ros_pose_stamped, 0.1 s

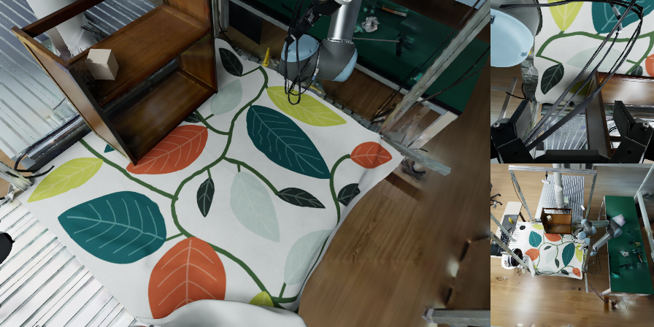R 128 24 285, 7 -46 -89, 99 14 0, 87. Camera 774 312 756, -41 -26 -87, -61 79 5
pose: {position: {x: 0.1279, y: 0.0236, z: 0.2849}, orientation: {x: 0.636, y: 0.734, z: -0.154, w: 0.181}}
gripper: {position: 0.0870}

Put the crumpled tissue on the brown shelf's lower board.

pose: {position: {x: 0.0563, y: 0.0499, z: 0.2703}, orientation: {x: 0.659, y: 0.717, z: -0.153, w: 0.170}}
gripper: {position: 0.0876}
